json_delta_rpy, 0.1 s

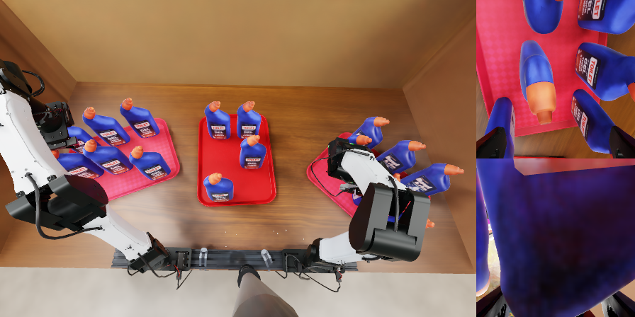R 208 -463 187, -24 -95 -20, 96 -26 8, 62. L 319 477 280, 20 13 -97, 90 37 23, 72. Camera 5 6 811, 42 -1 -91, 1 -100 1

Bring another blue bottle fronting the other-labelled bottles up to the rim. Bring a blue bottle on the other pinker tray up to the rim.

{"right": {"grip": 0.92}, "left": {"grip": 0.77}}
